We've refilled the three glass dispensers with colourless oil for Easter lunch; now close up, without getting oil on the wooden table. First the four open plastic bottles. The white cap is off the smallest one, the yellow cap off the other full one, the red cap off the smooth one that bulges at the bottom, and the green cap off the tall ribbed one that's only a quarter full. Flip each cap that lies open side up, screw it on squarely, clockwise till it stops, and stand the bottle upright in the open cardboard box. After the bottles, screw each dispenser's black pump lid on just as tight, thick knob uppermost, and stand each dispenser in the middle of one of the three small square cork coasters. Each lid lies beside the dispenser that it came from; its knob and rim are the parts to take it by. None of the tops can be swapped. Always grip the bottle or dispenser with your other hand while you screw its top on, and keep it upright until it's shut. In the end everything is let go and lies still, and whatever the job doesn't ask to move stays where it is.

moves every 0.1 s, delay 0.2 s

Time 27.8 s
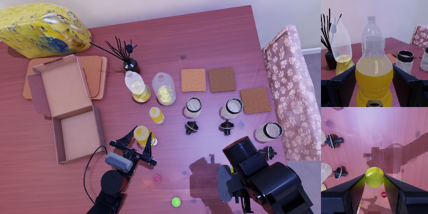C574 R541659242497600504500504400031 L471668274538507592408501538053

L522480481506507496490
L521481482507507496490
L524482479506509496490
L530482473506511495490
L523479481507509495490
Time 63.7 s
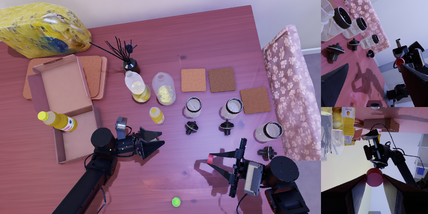C574 R525663250407521531470507405028 L485671269596515525475586545087

R526494491494512481490 L483502513517490508500
R525494490495510480490 L483501513517490508500
R525494490494508480490 L483501515518490508500
R525494490494506479490 L483500517518491508500
R525493490494505479490 L483501517518491508500
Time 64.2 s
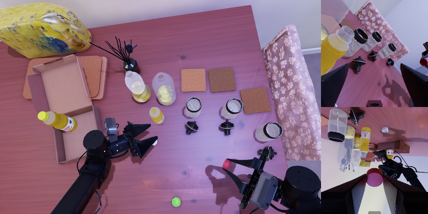C574 R535660247423547543456510411028 L478673275589519542458570558087

R525493489494503479490 L482503519518491508500
R524494489493502478490 L481504520517490509500
R523494489493501478490 L480504523517490509500
R523494489493500478490 L479504525517490508500
R523494489492498479490 L478504527517490508500
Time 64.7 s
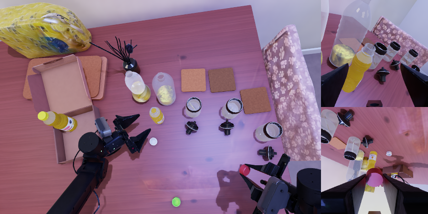C574 R547656244446573542454516413028 L469674284579517559441546566087

R522494488492497479490 L477502528518490508500
R520494488492496481490 L478501529518491508500
R518494489492496483490 L480501527515492507500
R514495492494496487490 L485500521512494506500
R511496493495496489490 L487500516509495505500
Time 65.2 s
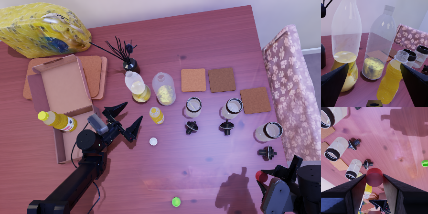C574 R556652240473591531462519410028 L458676296567509574426521564087

R509496494496497491490 L489501514507496504500
R508497495496497493490 L491501512506497503500
R506497496496497495490 L493501510505498502500
R505497496497497496490 L494501508504498501500
R504497496498498496490 L495501507503498501500
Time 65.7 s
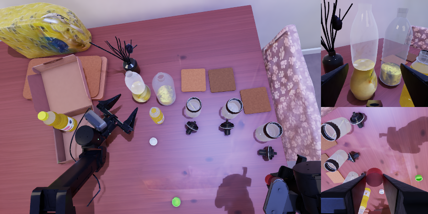C574 R562651238488597522469517407028 L453676304561503579421506561087

R504497497498498496490 L495502507503498501500
R504497497498497496490 L495501507503498501500
R504497497497497496490 L495502506502498501500
R502497497498498498490 L497501504
R500499498 L498502502
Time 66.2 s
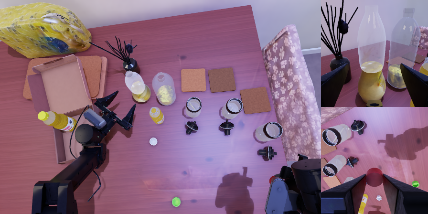C574 R564650237494598519471516406028 L451676306559500581419502559087

R499499498 L499502501
R499499499 L499502500
R499499499 L500502500
R498499499 L500502500
R498499499 L500502500
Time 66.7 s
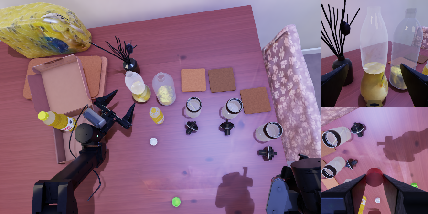C574 R565650236495598517473515405028 L450676307558499581419501558087

hold
hold
hold
hold
L503501504
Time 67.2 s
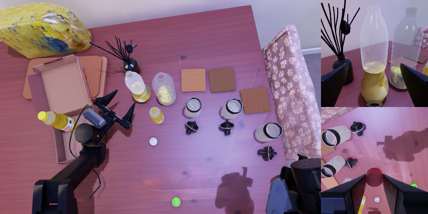C574 R564650236495598517473515405028 L450676307558500581419501558087

L506501509
L514500518
L517500522
L515501518
L511502515
L509501514
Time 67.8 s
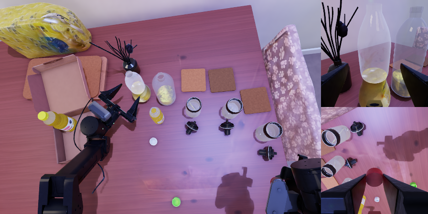C574 R564649236494598517473515405028 L455676314559500581419501559087

L509501512
L508501510
L506500508
L506500507
L505501507
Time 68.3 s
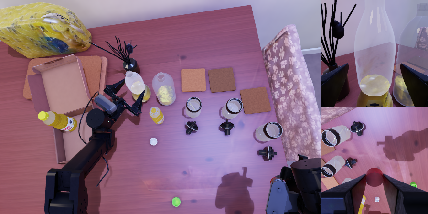C574 R564649236494598517473515405028 L459676320558500581419501558087

L506501506
L506501506
L504500504
L502501502
hold
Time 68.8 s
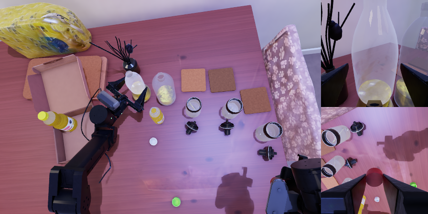C574 R564649236494598517473515405028 L461676322558500581419501558087

hold
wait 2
L501500500500500500460
L501500500500500500460
L500500500500500500460
L500500500500500500460
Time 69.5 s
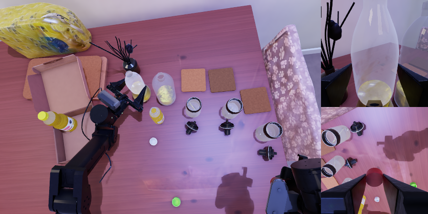C574 R564649236494598517473515405028 L461676323558500581419501558070

L500500500500500500460
L500500500500500500460
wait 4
L500498500
L500496500
L500492500
L500488499
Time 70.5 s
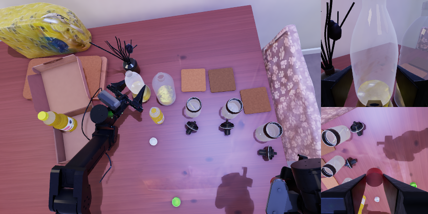C574 R564649236494598517473515405028 L461676323558500581419502558065

L495482488
L490477478502501501490
L488473470504503501490
L487471467507503501490
L488472465507504501490
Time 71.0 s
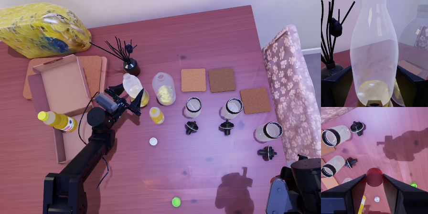C574 R564649236494598517473515405028 L459675317558505581419505558065

L494476476507503500490
L498476475507503500490
L500478468507503501490
L500476461507504501490
L504477461508505501490
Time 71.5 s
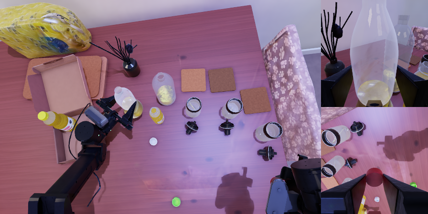C574 R564649236494598517473515405028 L455671302561505579421504561065

L509479462508505501490
L512482462507505501490
L518483464507504501490
L521484466507504501490
L522486467507504501490
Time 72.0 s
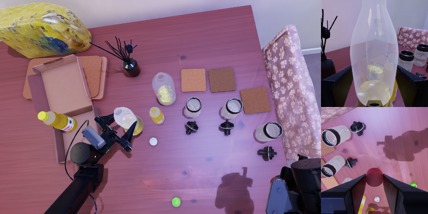C574 R564649236494598517473515405028 L458668286565504576424503565065

L513486480507502501490
L515487482507502501490
L520487479507502500490
L528488473507504500490
L518486483507502500490
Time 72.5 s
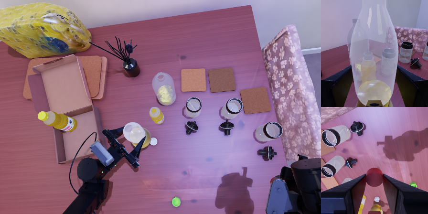C574 R564649236494598517473515405028 L469668272569505572428501569065

L518486486507501500490
L522487484507501500490
L531489477506504500490
L520487485506502499490
L519487488506501499490
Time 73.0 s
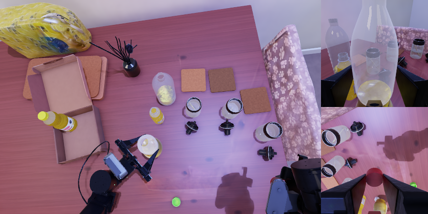C574 R564649236494598517473515405028 L481668262574505567433499574065

L524487487507501499490
L532487481507503498490
L521486487506502498490
L520485489506501498490
L525485488506502498490
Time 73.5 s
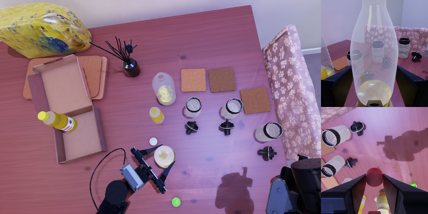C574 R564649236494598517473515405028 L494669255577505563437498577065

L534484483506504498490
L522485490506502497490
L521485492506501497490
L526484490506502497490
L534482484506504497490
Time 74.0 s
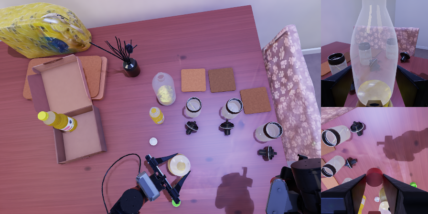C574 R564649236494598517473515405028 L505670250579506562439496579065

L522484489505503497490
R499502500500499500490 L521486491505502497490
R497503499501498500490 L526486489505502497490
R495505499501497500490 L534485483505504497490
R497503500 L522485488504503496490
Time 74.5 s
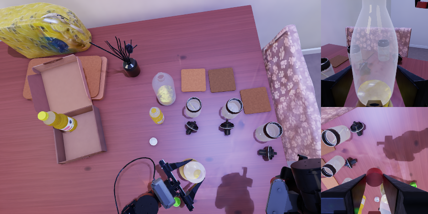C574 R564650236494598517474515405028 L518670243582506557444493582065

R493504499500496499490 L521488490504502496490
R489506497500493499490 L525491488504502496490
R486508496500492500490 L533490481505504496490
R492505498501495500490 L522486487505503495490
R486500496501493500490 L520488490505502495490
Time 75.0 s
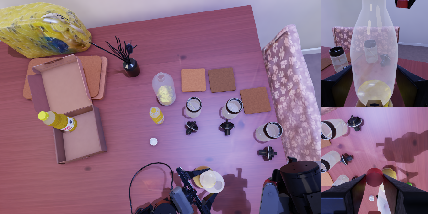C574 R560652235493598517481515403028 L530672236585508552449492586065

R478498492501489500490 L523493489504502495490
R480498493501490500490 L522493487504503495490
R481495491500491500490 L514491490504502494490
R481492490500491500490 L508490496504501494490
R485494491499493499490 L505490499503500495490
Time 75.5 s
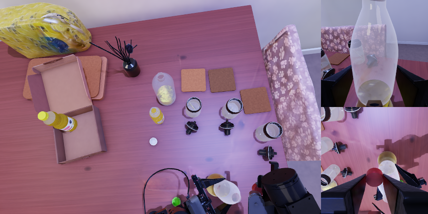C574 R552651231490598517494517402028 L540676230588508547454491588065

R488497491499494499490 L503493499502500496490
R489499491499495499490 L501495500502500497490
R492499494499496499490 L501495500502500497490
R494501496499497499490 L500496500
R494502496499497499490 L500496500
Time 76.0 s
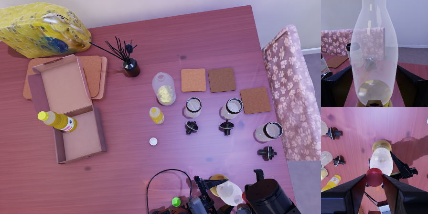C574 R545649227488598516507517402028 L542676229588504547454490588065

R493502495500497499490 L500497500
R496502497 L500497500
R496503498500498499490 L500497499
R496502498500498499490 L499497499
R495502497500498499490 L499497500
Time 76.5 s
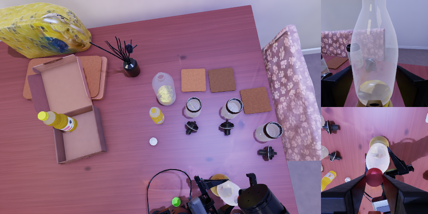C574 R542649225488598515512517402028 L542676229588503547453490588065

R496502498500498499490 L500497500
R498502499 L500497500
R499502500 L500497500
R500502501 L500498500
R501502502 L500498500
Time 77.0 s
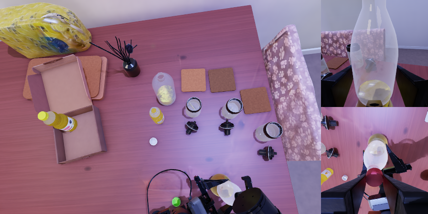C574 R540649223487598515516517403028 L542676229588503547453490588065

R501502502 L500498500
R501502502 L500498500
L500498500
hold
hold
hold
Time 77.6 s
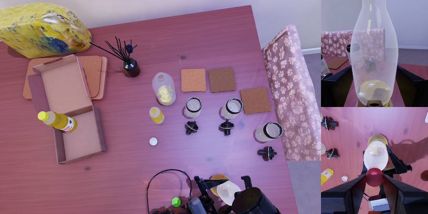C574 R540649223488598515516516403028 L542676229588502547453490588065

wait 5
R499502500498501500490
R499507501497503500490
R499510500496502500490
R498510500497501499490
R499508500
R499505500498500499490
R499505500
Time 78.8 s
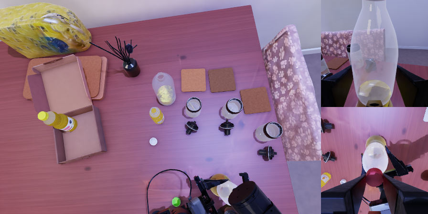C574 R540653224489599512513513402028 L542676229588502547453490588065

R500506499
R500507499497511500490
R499507499496523502490
R500506499494531502490
R500506499493533503490
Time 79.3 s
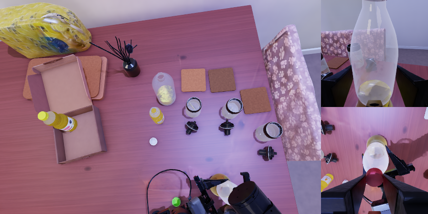C574 R540653224489599512505513401028 L542676229588502547453490588065

R500506498493533503490
R500506498494534503490
R500506499494534503490
R500506499494534503490
R499506499494533502490
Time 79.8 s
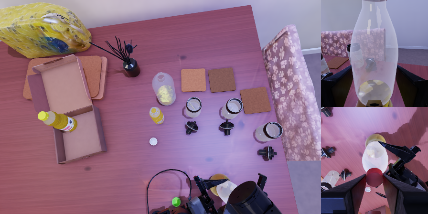C574 R540653224489599512452506412028 L542676229588503547453490588065

R499506499494533503490
R500506500494534503490
R500506500494533502490
R500505500494533502490
R500505500495533503490
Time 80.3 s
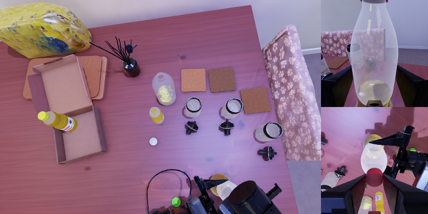C574 R539653224489599511418497443028 L542676229588502547453490588065

R500505500495533503490
R500505500495533503490
R500504500495533503490
R500505500495533503490
R500505500495533502490
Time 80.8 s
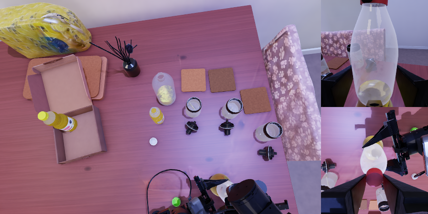C574 R539654225489599511401489496028 L542676229588502547453490588065

R500506500495533502490
R500505501495534502490
R501505501495534502490
R500505501495534502490
R500505501495534502490
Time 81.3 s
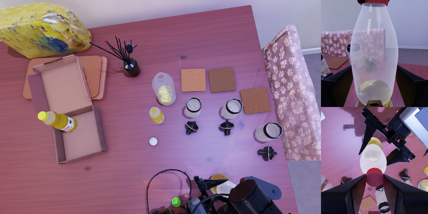C574 R539654225489599510410485540028 L542676229588502547453490588065

R500500500500500500490
R500500500500500500490
hold
hold
hold
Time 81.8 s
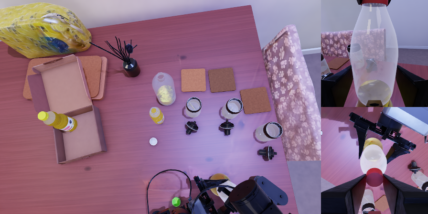C574 R539654225489599510421485560028 L542676229588502547453489588065

hold
R500501499499508500490
R500501500498516502490
R500501500497521502490
R500501500497523503490
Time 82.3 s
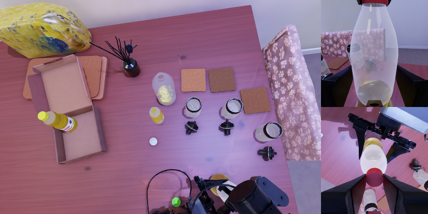C574 R539654225489599510427485567028 L542676229588502547454489588065

R500501500497524503490
R500501501497524503490
R500500501498516502490
R500500500500500500490
R500500500500500500490
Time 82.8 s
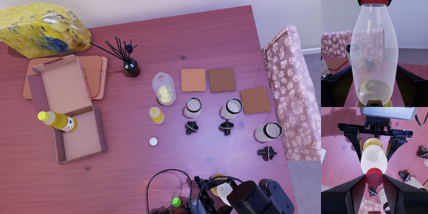C574 R540654224490599510448486584028 L542676229589502546454489588065

hold
hold
hold
R500500500500500500529
R500500500500500500529
R501498500500500500524
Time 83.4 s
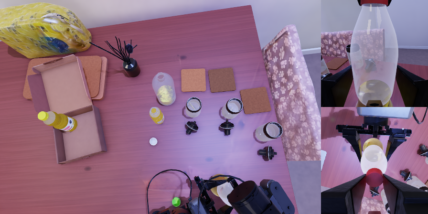C574 R540654225489599510450486585030 L542676229588502547454490588065

R501496500501499500506 L500505498500501503490
R502492500502499501500 L500505497500502503490
R503489500503499501500 L500504498
R513492505503502501500 L500500498498501500490
R523496510502505501500 L500496499496501497490
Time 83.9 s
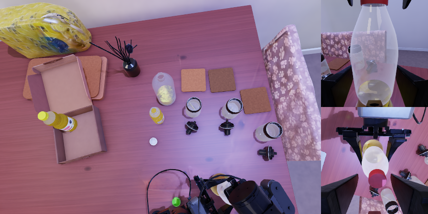C574 R539653225488599511451485586056 L542675230588501548452491587065

R522500510502504500500 L496490501494500495490
R515501506501502499500 L493487503493499494490
R510501504 L481485509494496496490
R510501504501501500500 L472488514496494498490
R508500503 L472491514497493499490
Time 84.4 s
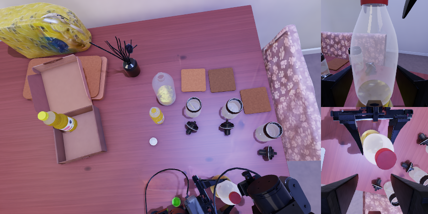C574 R547653228489599512458484589056 L539670230587499549451500587065

R507500503502500500500 L472492515498493500490
R507500503502500500500 L469492515499492500490
R508500503502501500500 L466492516499492500490
R506499502 L477495511499494500490
R505499502 L477496511499493500490
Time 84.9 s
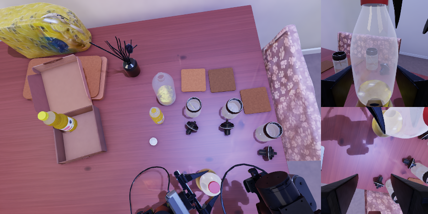C574 R550654230489598513461484591056 L525665237581499558442501581065

R506499503501500499500 L472496513499492500490
R507500503501501499500 L465495516499490500490
R505500502 L475496512499493500490
R505500502501500499500 L476498511499492500490
R506499502502501500500 L471498513499491500490
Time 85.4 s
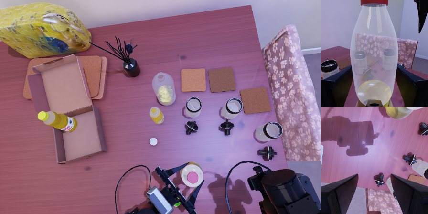C574 R552654231489598513464484592056 L512662243573499569432502573065

R507500502502501500500 L464497516499489500490
R505499501 L475498512499491500490
R504499501501500499500 L476499511499491500490
R505498502501501499500 L471499512499490500490
R506499502501502499500 L464497516499488500490
